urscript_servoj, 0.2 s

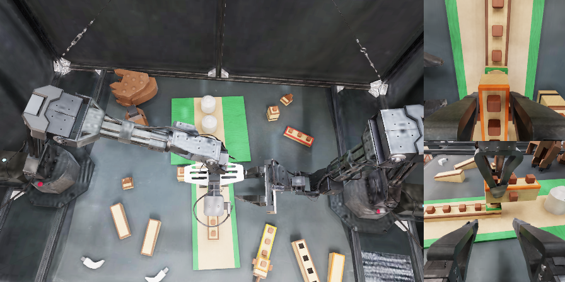R joints 2 16 68 -1 -71 0, -10 -85 58, -3 97 -24, 100 3 0, 48. L joints -1 28 -10 1 71 81, -10 -12 76, 0 -1 -100, -11 99 -1, 31. Camera -260 -17 867, 44 2 -90, 8 -100 1
servoj([0.0296, 0.2771, 1.1826, -0.0164, -1.2322, 0.0043]) # right
rq_move(61) # right
servoj([-0.0139, 0.4866, -0.1767, 0.0198, 1.2456, 1.4153]) # left
rq_move(130) # left

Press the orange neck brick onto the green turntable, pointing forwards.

servoj([0.0242, 0.2920, 1.1974, -0.0270, -1.2392, 0.0052]) # right
rq_move(60) # right
servoj([-0.0140, 0.4970, -0.1799, 0.0208, 1.2459, 1.4150]) # left
rq_move(255) # left
